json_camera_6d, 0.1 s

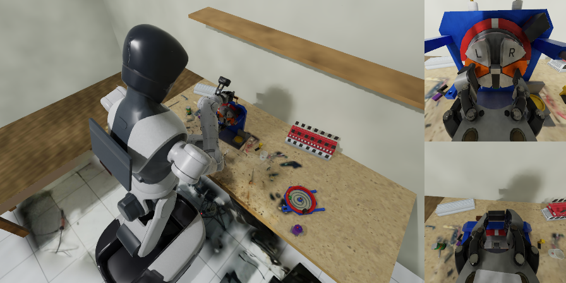R 118 -302 1322, 58 -44 69, 80 46 -38, 35. L 82 -156 1423, 59 -70 40, 80 46 -38, 75. Camera 1164, 0 -63 -77
{"right": {"position": [0.118, -0.302, 1.322], "rotation": [0.155, -0.769, -0.620, 0.802, 0.464, -0.375], "gripper": 0.035}, "left": {"position": [0.082, -0.156, 1.423], "rotation": [-0.077, -0.545, -0.835, 0.802, 0.464, -0.376], "gripper": 0.075}}

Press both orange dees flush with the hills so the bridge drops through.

{"right": {"position": [0.118, -0.298, 1.327], "rotation": [0.154, -0.768, -0.621, 0.802, 0.465, -0.375], "gripper": 0.000}, "left": {"position": [0.082, -0.156, 1.423], "rotation": [-0.077, -0.545, -0.835, 0.802, 0.464, -0.376], "gripper": 0.074}}
